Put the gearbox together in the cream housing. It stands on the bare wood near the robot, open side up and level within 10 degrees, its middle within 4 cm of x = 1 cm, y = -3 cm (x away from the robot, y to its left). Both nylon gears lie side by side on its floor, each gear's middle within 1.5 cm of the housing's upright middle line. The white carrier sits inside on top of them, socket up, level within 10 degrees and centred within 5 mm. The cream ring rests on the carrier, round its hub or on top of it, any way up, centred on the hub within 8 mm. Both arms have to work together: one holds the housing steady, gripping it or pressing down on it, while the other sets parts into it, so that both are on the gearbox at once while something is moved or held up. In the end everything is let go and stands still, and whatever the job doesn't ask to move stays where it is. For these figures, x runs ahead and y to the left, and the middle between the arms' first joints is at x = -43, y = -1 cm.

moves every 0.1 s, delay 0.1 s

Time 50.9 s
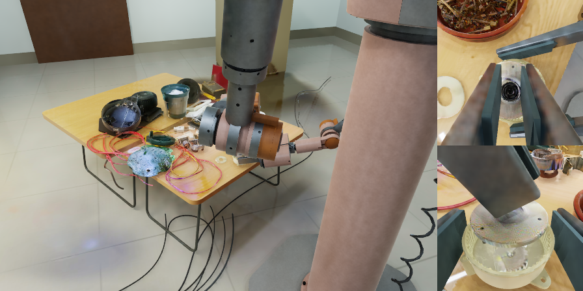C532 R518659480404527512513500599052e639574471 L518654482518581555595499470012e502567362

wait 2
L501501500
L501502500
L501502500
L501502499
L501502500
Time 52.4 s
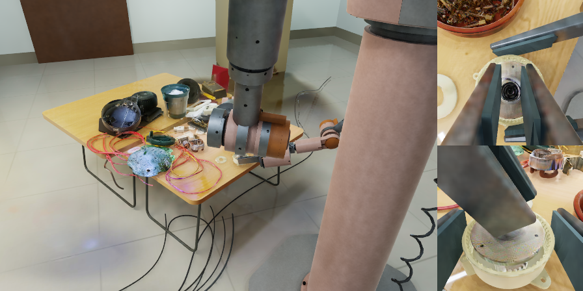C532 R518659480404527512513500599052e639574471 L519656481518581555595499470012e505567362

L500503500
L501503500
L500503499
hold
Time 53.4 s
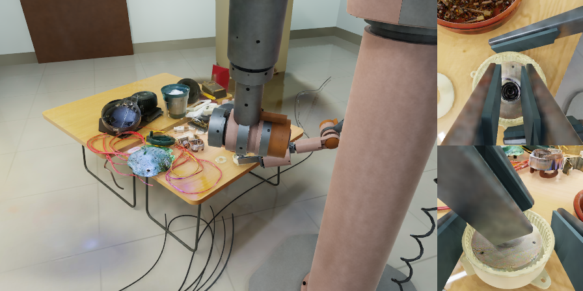C532 R518659480404527512513500599052e639574471 L519657481518581555595499469016e505567362

hold
hold
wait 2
L500493500
L500486499
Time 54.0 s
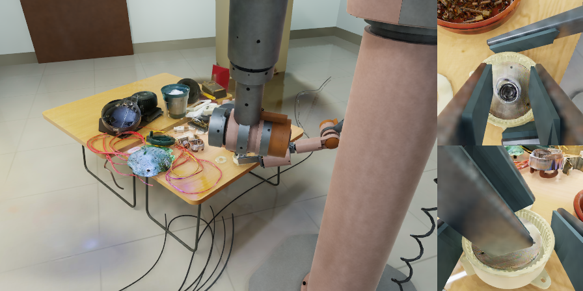C532 R518659480404527512513500599052e639574471 L520657481518581555595499469023e505567362

L496483502500497500532
L492486502499493500532
L482491505499483500514
L475495507498475500500
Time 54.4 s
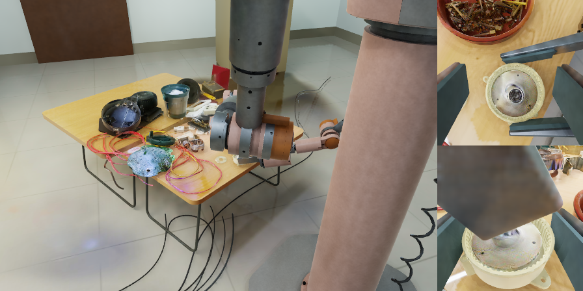C532 R518659480404527512513500599052e639574471 L516651482513582556598499479055e507568361

L474497509498473501500
L474497509498472501500e519496515
L478498507498476500500e506494516
L481498506498482501500
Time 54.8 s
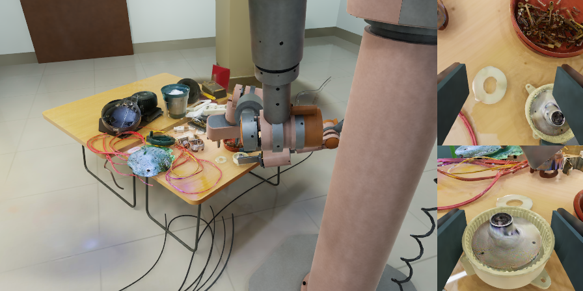C532 R517659480404527512513500599052e639574471 L506650485491584554598498519055e518568364

L487506504499488501500
L494512503499494501500e490494512
L498516501e485495509
L498516501
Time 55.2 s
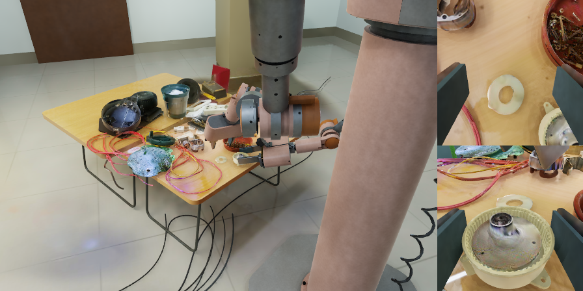C532 R517659480404527512513500599052e639574471 L502653487482584551594499535055e517566370

L499513500
L499510499
L499505499e489498502
Le490499501
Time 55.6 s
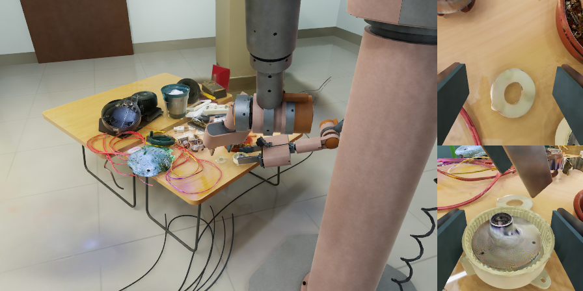C532 R517659480404527512513500599052e639574471 L501658486482585550594500535055e515565372

L500499502
hold
hold
hold
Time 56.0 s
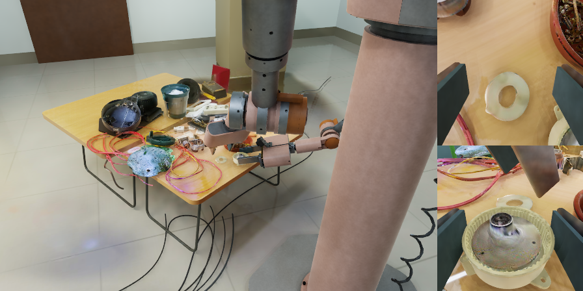C532 R517659480404527512513500599052e639574471 L502658487482584550594499535055e513564373

hold
L499505500
L499510501
L499513501500499501500
L499514501
L500510498
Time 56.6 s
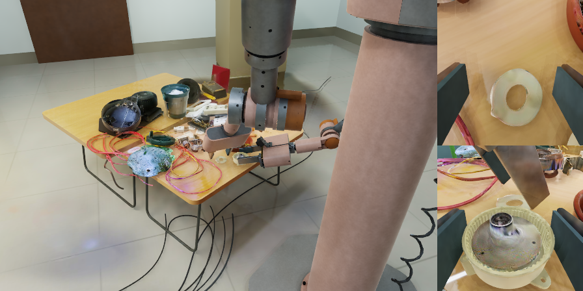C532 R517659480404527512513500599052e639574471 L500662486480584550593500536055e513563374

L500507495
L500505494
L501505494
L501503497500500500495
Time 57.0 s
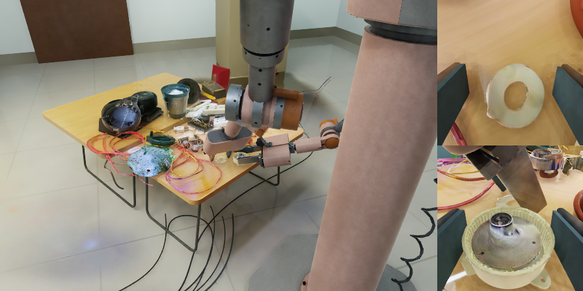C532 R517659480404527512513500599052e639574471 L500664486480584550593501536055e512562375

L500501499499500500495
L500501499499500500493
L500501499500500500493
L500500499500500500493
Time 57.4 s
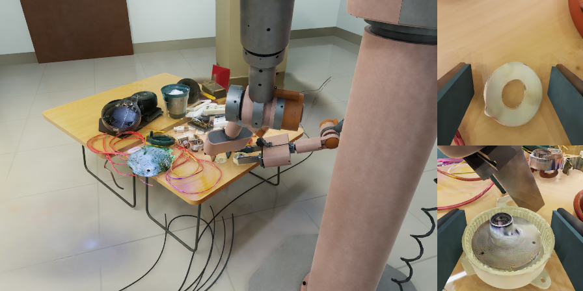C532 R517659480404527512513500599052e639574471 L501664486481584551594500535047e512563375

L500500500500500500493
L500500500500500500493
L500501500500500500493
L500501500500500500493
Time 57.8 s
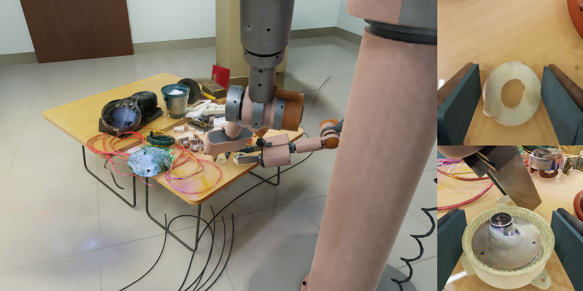C532 R517659480404527512513500599052e639574471 L501664486481584551594500535037e512563375

L500500500500500500493
L499500499500500500493
L499500499500500500495
L500500500500500500507
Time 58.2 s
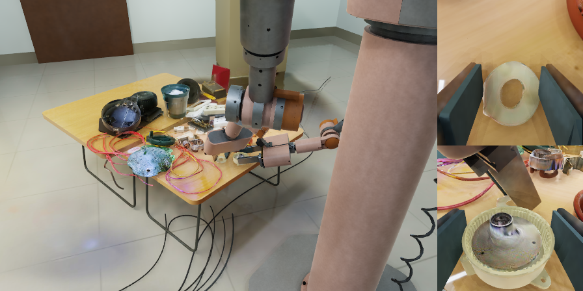C532 R517659480404527512513500599052e639574471 L501664486481584551594501535036e512563375

hold
hold
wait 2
L500493499
L500486499
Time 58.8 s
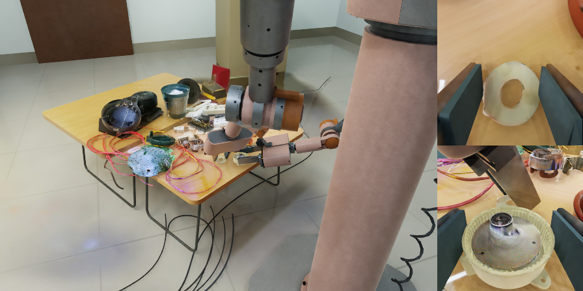C532 R517659480404527512513500599052e639574471 L501664485480584550594501535036e511563374

L504476500500504500500
L508470501500508500500
L517472500501519499500
L525476499501529498500
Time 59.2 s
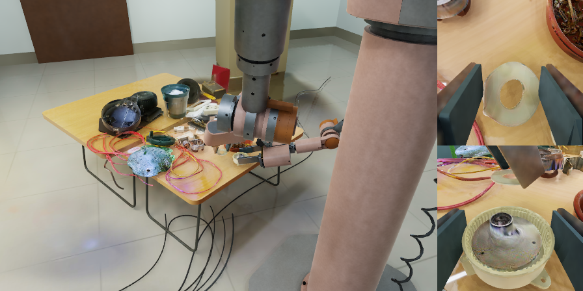C532 R517659480404527512513500599052e639574471 L503655485485584551597502525036e507565369

L525480497500529498500e477499488
L523480499501527499500e484498494
L520484500501521498500
L517487500500518498500
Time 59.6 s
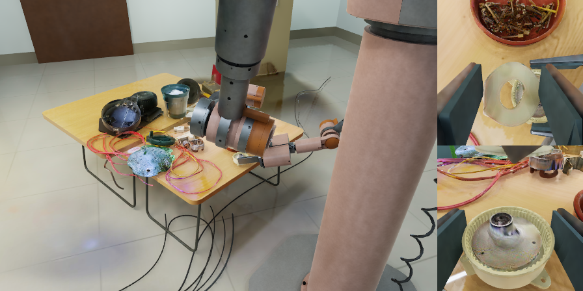C532 R517659480404527512513500599052e639574471 L516647484512584553598499479036e498564365

L510499498500511499500e503501501
L507509497500505500500e519508497
L505514496
L507514497
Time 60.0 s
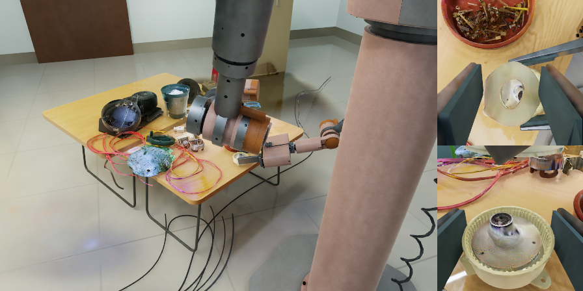C532 R517659480404527512513500599052e639574471 L517648483517585551595500469036e498564365

L504512497
L503509498e515505498
L502504499e513504498
L502500500
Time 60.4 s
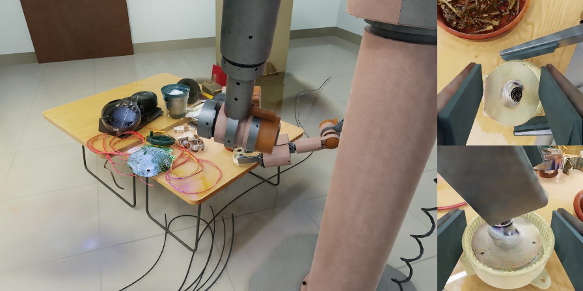C532 R517659480404527512513500599052e639574471 L518653482517584551595500469036e501565365

hold
hold
L501503500
L502507499
L502508499
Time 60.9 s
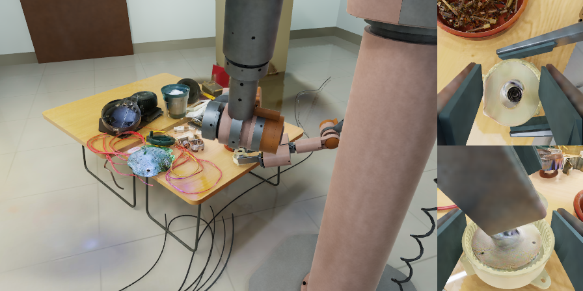C532 R517659480404527512513500599052e639574471 L519654482517584551595500469036e503566365

L502506499
L501503500
hold
hold
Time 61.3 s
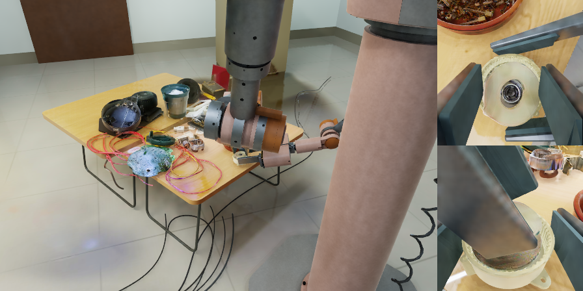C532 R517659480404527512513500599052e639574471 L519656481517585551595499469036e503566365

hold
hold
R500500500500500500520 L500500500500500500514
R500500501500500500520 L500500500500500500510
R499499500500500500507
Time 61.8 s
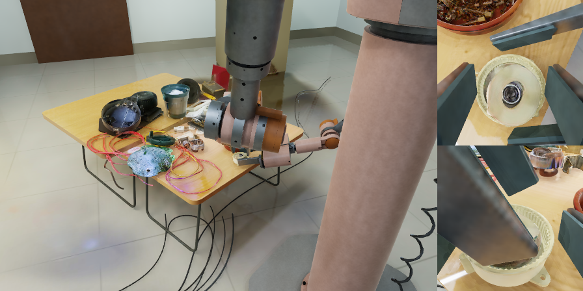C532 R518660480405527512513500599068e639574471 L519656482517585551595499469046e503566365

hold
hold
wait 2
R505498500 L500495500
R510496499 L500491500
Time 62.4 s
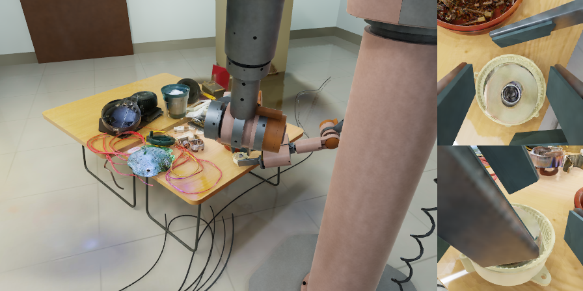C532 R518659480405527512513501599072e640574471 L519656482517585551595499469046e503566365

R517492498 L499481499
R523490498 L499474497
R524483497 L497471493
R523478497 L496472489e499506481
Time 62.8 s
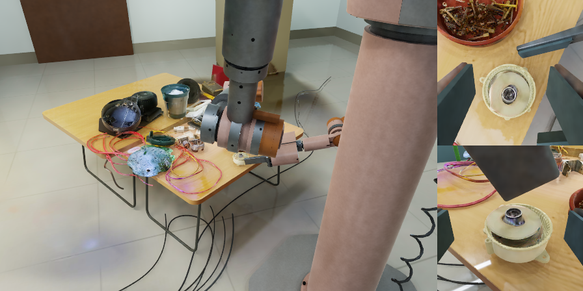C532 R524655477404527511512501599072e652575470 L519647481517584551595499469046e502566363

R518478498 L497476489e502506483
R516480499 L497481490
R511487499 L498487493
R508492500 L498492496
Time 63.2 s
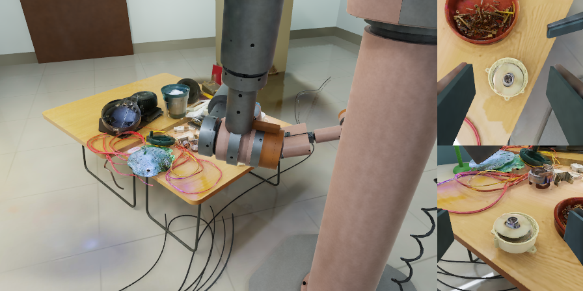C532 R531647476404527511512501599072e666574470 L518638477517584551595499469046e501568357

R504496500 L499496498
R501498501
hold
hold
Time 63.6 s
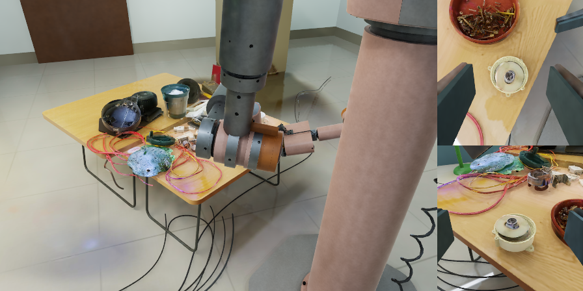C532 R532646476404527511512501599072e668574470 L518636476517584551595500469046e501568356

hold
hold
hold
hold
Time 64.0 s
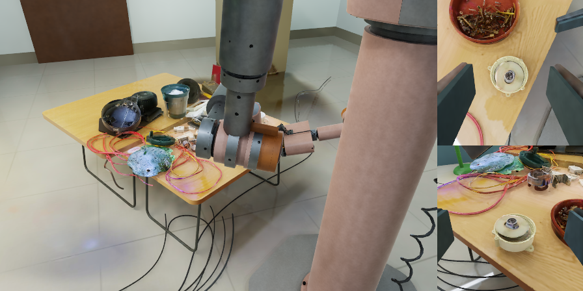C532 R532646476404527511512501599072e668574470 L518636476517584551595499469046e501568356

hold
hold
hold
hold
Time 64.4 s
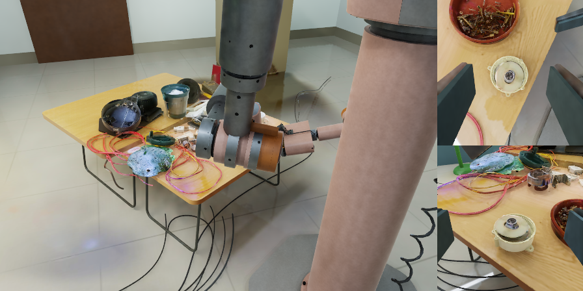C532 R532646477404527511512501599072e668574470 L518636476517584551595499469046e501568356

hold
hold
hold
hold
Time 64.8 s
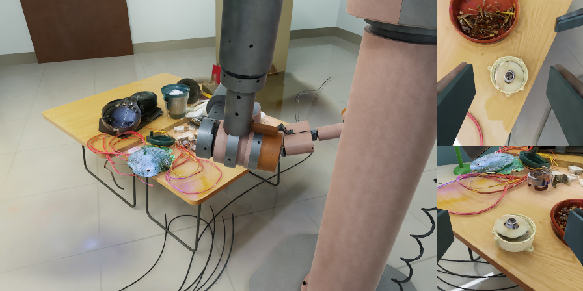C532 R532646477404527511512501599072e668574470 L518636476517584551595499469046e501568356

done
